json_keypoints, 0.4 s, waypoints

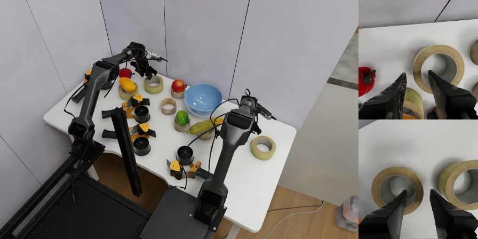R 444 -300 70, 19 -8 -98, -42 -91 -1, 46. L 529 327 69, 21 -1 -98, -3 -100 1, 44. Camera -435 -399 1144, 56 30 -77, 48 -88 1
{"right": {"points": [421.0, -289.9, 187.4, 458.2, -269.7, 70.3, 430.1, -329.6, 69.7]}, "left": {"points": [504.7, 328.4, 186.6, 528.6, 295.3, 69.4, 530.3, 358.9, 69.0]}}

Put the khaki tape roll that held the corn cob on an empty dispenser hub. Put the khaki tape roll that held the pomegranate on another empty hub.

{"right": {"points": [419.2, -289.1, 161.0, 456.1, -270.4, 43.8, 428.0, -329.3, 43.7]}, "left": {"points": [506.0, 328.3, 160.4, 530.7, 295.0, 43.2, 532.6, 360.0, 43.1]}}
